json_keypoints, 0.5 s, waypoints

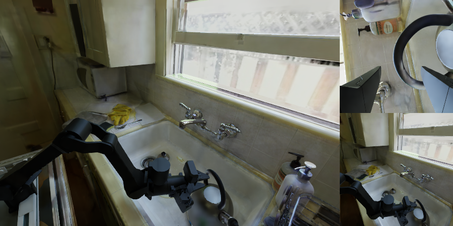R 500 -348 235, 88 -47 -10, -1 19 -98, 51. Camera 143 -533 704, 60 65 -46, 75 -66 5
{"arm": {"points": [395.0, -291.7, 247.6, 500.7, -354.8, 270.1, 499.7, -341.6, 200.7]}}

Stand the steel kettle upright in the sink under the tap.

{"arm": {"points": [442.2, -317.2, 244.2, 547.0, -381.2, 267.8, 547.0, -367.9, 198.6]}}
